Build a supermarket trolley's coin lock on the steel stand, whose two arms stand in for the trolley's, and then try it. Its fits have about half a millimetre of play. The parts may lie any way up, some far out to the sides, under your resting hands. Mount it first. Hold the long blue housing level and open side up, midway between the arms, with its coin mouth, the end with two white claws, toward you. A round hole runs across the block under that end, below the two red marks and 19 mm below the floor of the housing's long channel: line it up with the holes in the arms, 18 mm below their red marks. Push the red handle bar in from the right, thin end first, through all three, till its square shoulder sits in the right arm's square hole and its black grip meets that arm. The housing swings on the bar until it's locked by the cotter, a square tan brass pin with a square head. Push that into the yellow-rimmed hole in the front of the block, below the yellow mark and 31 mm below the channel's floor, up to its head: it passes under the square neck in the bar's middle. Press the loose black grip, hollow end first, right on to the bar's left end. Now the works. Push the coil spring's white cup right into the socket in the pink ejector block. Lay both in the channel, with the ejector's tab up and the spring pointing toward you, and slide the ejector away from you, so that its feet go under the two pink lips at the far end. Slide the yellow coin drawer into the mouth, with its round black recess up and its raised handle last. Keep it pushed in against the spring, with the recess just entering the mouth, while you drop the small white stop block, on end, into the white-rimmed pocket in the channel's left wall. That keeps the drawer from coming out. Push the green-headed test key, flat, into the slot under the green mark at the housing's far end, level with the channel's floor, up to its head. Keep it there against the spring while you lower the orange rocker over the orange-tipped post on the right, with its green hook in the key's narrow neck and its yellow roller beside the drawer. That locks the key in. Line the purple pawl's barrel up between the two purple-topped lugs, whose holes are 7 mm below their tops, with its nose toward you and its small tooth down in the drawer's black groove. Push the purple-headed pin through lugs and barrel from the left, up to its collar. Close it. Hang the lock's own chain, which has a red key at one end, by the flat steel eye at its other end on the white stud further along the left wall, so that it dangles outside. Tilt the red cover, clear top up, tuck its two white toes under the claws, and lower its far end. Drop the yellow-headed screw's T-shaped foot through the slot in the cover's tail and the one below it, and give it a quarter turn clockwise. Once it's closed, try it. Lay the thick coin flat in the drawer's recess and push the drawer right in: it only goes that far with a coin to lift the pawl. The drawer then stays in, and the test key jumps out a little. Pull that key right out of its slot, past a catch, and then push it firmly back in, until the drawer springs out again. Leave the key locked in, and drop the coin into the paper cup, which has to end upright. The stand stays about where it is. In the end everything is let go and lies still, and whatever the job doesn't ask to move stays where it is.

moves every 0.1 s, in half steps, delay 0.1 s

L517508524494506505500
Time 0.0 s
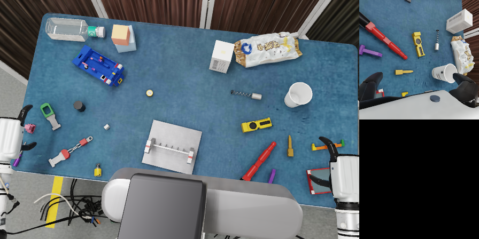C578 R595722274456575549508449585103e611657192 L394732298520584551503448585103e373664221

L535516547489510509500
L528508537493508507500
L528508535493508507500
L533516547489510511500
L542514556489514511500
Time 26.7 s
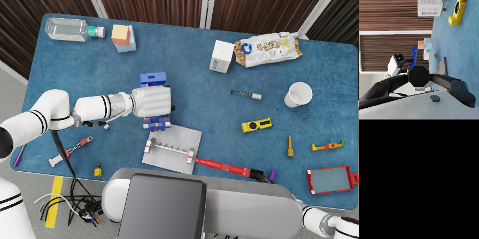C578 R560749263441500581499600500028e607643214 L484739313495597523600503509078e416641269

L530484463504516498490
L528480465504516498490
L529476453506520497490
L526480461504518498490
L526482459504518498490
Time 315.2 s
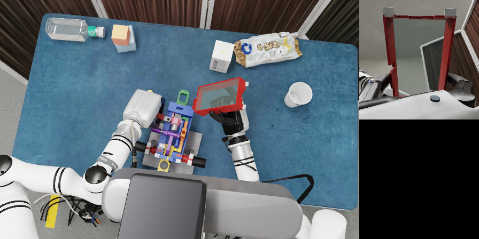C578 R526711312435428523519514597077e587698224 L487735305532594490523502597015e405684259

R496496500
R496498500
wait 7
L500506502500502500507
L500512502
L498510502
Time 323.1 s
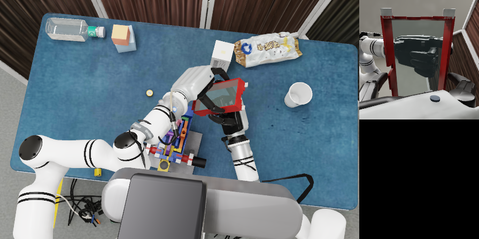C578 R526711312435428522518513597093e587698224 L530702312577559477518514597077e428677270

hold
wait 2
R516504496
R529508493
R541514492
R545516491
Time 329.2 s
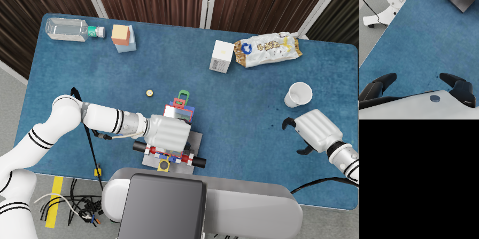C578 R581727288470594484452500588066e605635213 L496728287504599513597499474077e404686257

L502518500504500502500
L498516500
L498508500
L498508502
L498510500
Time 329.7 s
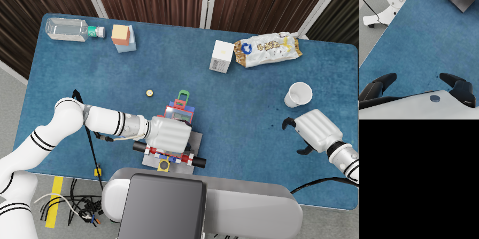C578 R581727288470594484452500588066e605635213 L497731287504599515597500474077e404687256

L498510500
L498508498
L496506496
L495506492
L495506490
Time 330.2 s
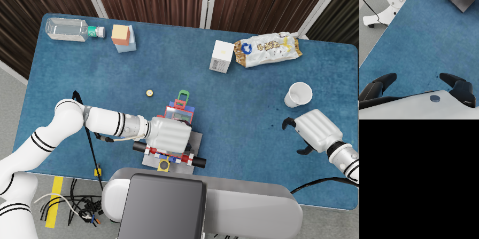C578 R581727288470594484452500588066e605635213 L497731287504599515597500475077e404688256

L495506487
L492508485496502502500
L495508487
L495508490
L495506492
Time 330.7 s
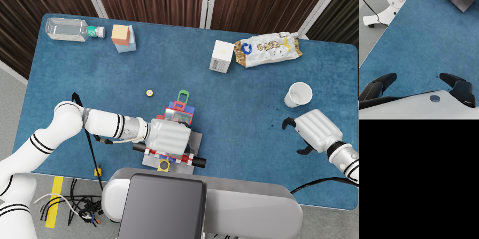C578 R581727288470594484452500588066e605635213 L497731286504599515597499475077e403688255

L495506492
L495506492
L495506492
L495506492
L495506492
L496506496
L498504498
L498504498
L498504498
L498504498
L498504498
L498504498
L498504498
L498504498
L498504498
L496506500494500503507
L496508500488502505500
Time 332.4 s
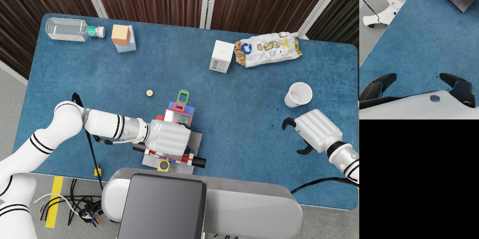C578 R581727288470594484452500588066e605635213 L496731285504599512597499475077e404688256

L496510500485502506500
L496510500485502506500
L496510500485500506500
L496510498483500506500
L498510498483502506500
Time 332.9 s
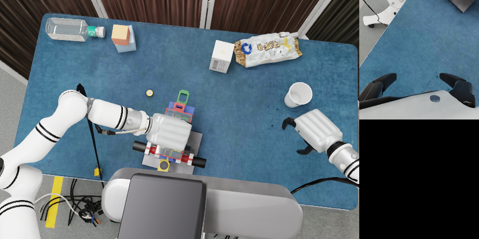C578 R581727288470594484452500588066e605635213 L496733286500600498597499475077e409686260

L498510498483502506500
L498510498483502506500
L500510498485502506500
L500508500486502503500
L500506500488502503500
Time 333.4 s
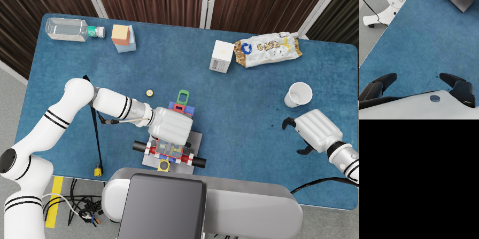C578 R581727288470594484452500588066e605635213 L496735287496599484597500475077e415683264

L500504498494502503500
L500504496
L500504496
L500502496
L500502496
L500504496
L500504496
L500502496
L500502496
L500504496
L500504496
L500502496
L500502496
L500504496500500500528
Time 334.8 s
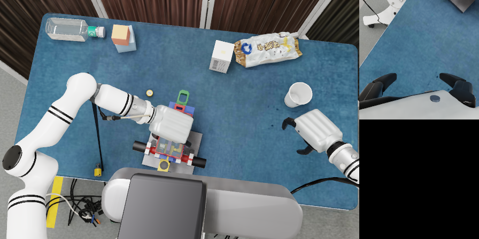C578 R581727288470594484452500588066e605635213 L496735287495598482597500474077e418682266

L500504496500500500528
L500502500500500500513
L503498506
L503498508
L505496508
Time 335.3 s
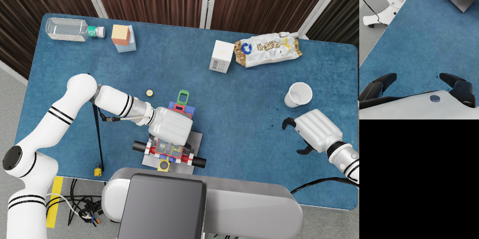C578 R581727288470594484452500588066e605635213 L496736286494598481596500473095e417682266

L505496506
L497468506
L487440509
L463462510502494498500
L440498504502490498500
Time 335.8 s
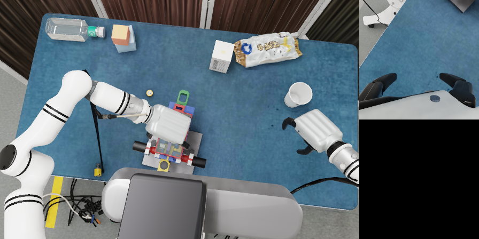C578 R581727288470594484452500588066e605635213 L492729286495598480597500474095e414680265

L427516498500490500500
L456508503500494500500
L458508502500494498495
L443516498500492498495
L429524496500490502493
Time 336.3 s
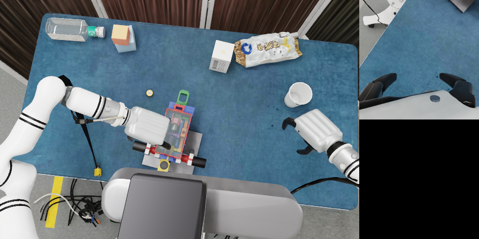C578 R581727288470594484452500588066e605635213 L480732285497598479598498479095e405682260

L445524498500494504493
L439532496501494508493e481518474
L423542494499492508493e474520467
L500500500500500500493
L500500500500500500493
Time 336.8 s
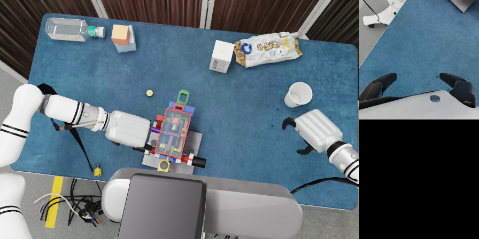C578 R581727288470594484452500588066e605635213 L468736282497597475599499485081e398685254

L509490505507502493493
L484510504500496502495
L501498508
L503498508
L503498508
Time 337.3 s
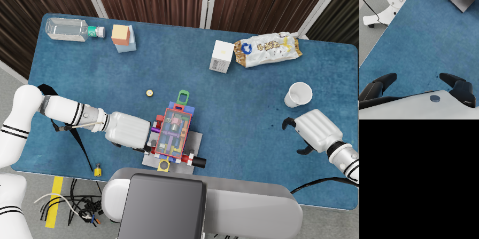C578 R581727288470594484452500588066e605635213 L469735282500597477598496483072e398686253

L503498508
L472498505502496500495
L442500502502494500495
L450500503500494500493
L462516498498490500493
L457534491500486502493
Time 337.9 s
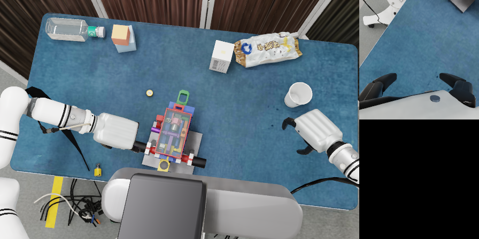C578 R581727288470594484452500588066e605635213 L460735281500597477599497486062e394685250

L446546486498484502493
L465532492500488500493
L465532492498488502493
L457540491500488502493
L446548486498486502494
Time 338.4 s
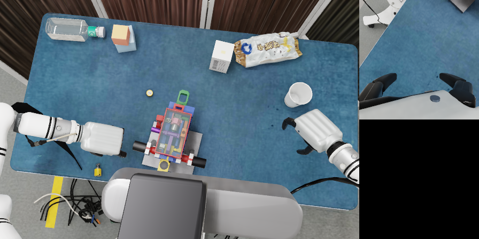C578 R581727288470594484452500588066e605635213 L448746277501597475600498496044e389689240

L463532490498488500500
L465534492498488500500
L463540490498488502500
L462540488496488502500
L471530493500490500500e504516481
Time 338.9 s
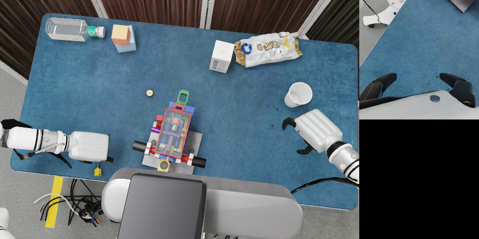C578 R581727288470594484452500588066e605635213 L438756273502596473600499505041e388692234

L482518498500494500500e505514487
L492518499
L496522500
L498522500500496502500
L498518500
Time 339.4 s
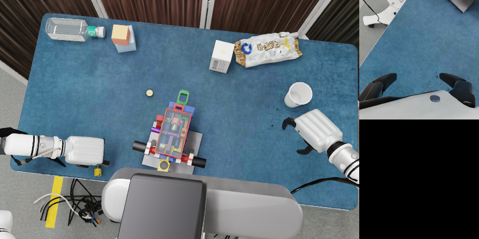C578 R581727288470594484452500588066e605635213 L436761271502596472600500507041e389695232

L498516502
L496516502
L496516502
L498516502
L498510504
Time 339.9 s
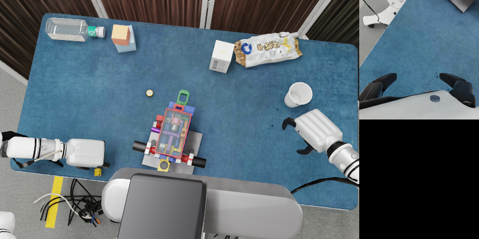C578 R581727288470594484452500588066e605635213 L435764270502596472600500508041e389696231

L499504506
L499502506
L499502506
L499502506
L499500506
L499500506
L499502506
L499502506
L499502506
L499502506
L499502506
L499502506
L499500506
hold
